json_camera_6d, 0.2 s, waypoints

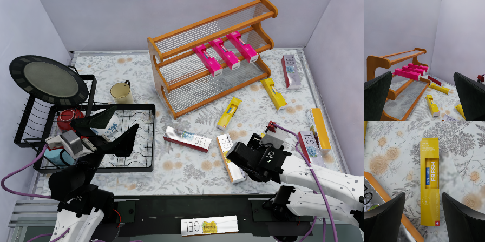R 273 110 923, 34 -36 87, 89 41 -18, 55. L -155 -9 680, 49 -85 -18, 71 52 -47, 91. Camera 941, -2 -50 -86
{"right": {"position": [0.273, 0.110, 0.923], "rotation": [0.293, -0.835, -0.465, 0.892, 0.414, -0.181], "gripper": 0.055}, "left": {"position": [-0.155, -0.009, 0.680], "rotation": [-0.495, -0.101, -0.863, 0.715, 0.518, -0.470], "gripper": 0.091}}

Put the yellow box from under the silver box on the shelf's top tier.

{"right": {"position": [0.283, 0.112, 0.923], "rotation": [0.214, -0.856, -0.470, 0.896, 0.364, -0.254], "gripper": 0.056}, "left": {"position": [-0.155, -0.009, 0.679], "rotation": [-0.495, -0.100, -0.863, 0.715, 0.517, -0.470], "gripper": 0.091}}
